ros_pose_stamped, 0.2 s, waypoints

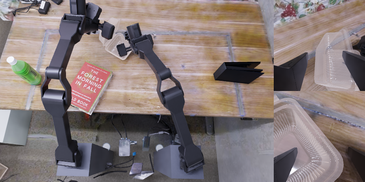R 594 9 18, 60 20 -77, 37 -93 5, 85. L 594 146 182, 66 -36 -66, -48 -88 1, 56. Camera 3 -24 882, 35 1 -94, 2 -100 0
right_pose: {position: {x: 0.5940, y: 0.0093, z: 0.0178}, orientation: {x: -0.922, y: -0.188, z: -0.335, w: 0.043}}
right_gripper: {position: 0.0847}
left_pose: {position: {x: 0.5939, y: 0.1458, z: 0.1824}, orientation: {x: 0.882, y: -0.222, z: 0.401, w: 0.105}}
left_gripper: {position: 0.0561}

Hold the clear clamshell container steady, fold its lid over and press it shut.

right_pose: {position: {x: 0.5915, y: 0.0085, z: 0.0090}, orientation: {x: -0.928, y: -0.193, z: -0.317, w: 0.037}}
right_gripper: {position: 0.0851}
left_pose: {position: {x: 0.5848, y: 0.1284, z: 0.1772}, orientation: {x: 0.883, y: -0.223, z: 0.398, w: 0.107}}
left_gripper: {position: 0.0514}
